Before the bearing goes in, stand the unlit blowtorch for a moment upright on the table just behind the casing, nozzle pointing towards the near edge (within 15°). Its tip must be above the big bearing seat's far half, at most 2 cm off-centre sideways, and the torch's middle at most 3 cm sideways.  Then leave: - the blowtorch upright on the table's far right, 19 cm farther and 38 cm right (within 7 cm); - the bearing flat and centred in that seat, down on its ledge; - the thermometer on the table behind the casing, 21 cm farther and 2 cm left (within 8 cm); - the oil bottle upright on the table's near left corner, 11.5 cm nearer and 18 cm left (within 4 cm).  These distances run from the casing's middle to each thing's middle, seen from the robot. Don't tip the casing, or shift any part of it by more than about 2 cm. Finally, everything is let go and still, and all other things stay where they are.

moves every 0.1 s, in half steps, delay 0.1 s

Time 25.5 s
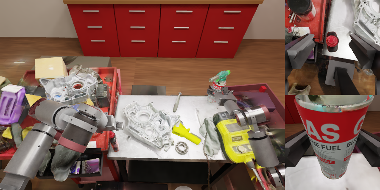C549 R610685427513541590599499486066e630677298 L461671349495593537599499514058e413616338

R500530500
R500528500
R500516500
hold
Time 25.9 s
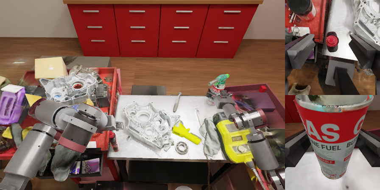C549 R611690427513541590599499486066e630678296 L461671349495593537599499514058e413616338

hold
hold
R500498500500500500517
R500500500500500500517
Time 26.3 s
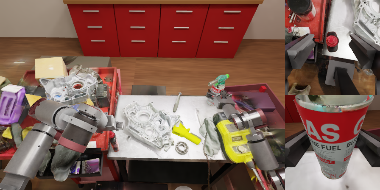C549 R611690427513541590599499486068e630678296 L461671349495593537599499514058e413616338

R500500500500500500514
hold
hold
hold
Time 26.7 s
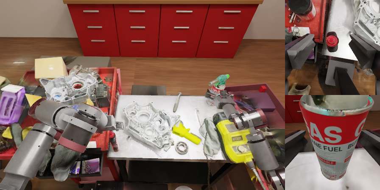C549 R611690427513541590599499486082e630678295 L461671349495593537599499514058e413616338

hold
R498494486
R497488471
R495482457
R494478445
R494480445
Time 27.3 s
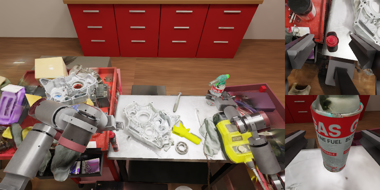C549 R609685419513541591599499486082e631680293 L461671349495593537599499514058e413616338

R494482450
R496486464
R498492477
R499496488
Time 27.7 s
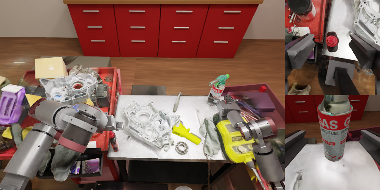C549 R608682411513541590599499486082e632681290 L461671349495593537599499514058e413616338

hold
hold
hold
R477502497498492499460
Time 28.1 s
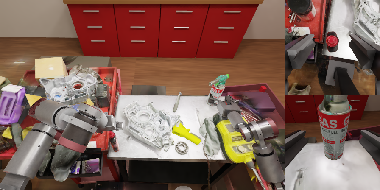C549 R608682410513541590599499486082e632681290 L461671349495593537599499514058e413616338

R456504498497486496460
R428506497498476495460
R406508495497468492460
R393520503496458491462
